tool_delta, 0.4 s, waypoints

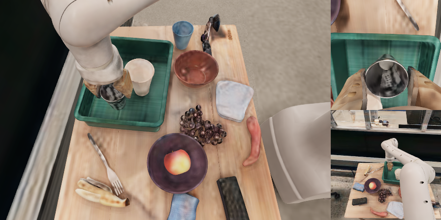R -139 499 308, 0 100 0, -100 0 7, 70. Camera 623, 0 89 46, 100 0 0

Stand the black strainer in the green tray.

R495501543500500500489
